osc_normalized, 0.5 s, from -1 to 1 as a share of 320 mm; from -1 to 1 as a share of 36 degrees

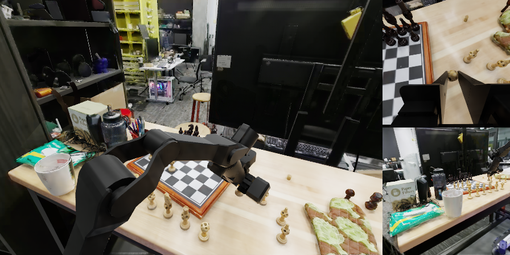R 488 -217 80, 52 -24 -82, -42 -91 0, 16. Camera 13 -218 524, 82 31 -48, 38 -93 4

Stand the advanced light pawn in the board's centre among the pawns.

[-0.080, -0.217, -0.083, 0.000, 0.000, -0.193, 1.00]
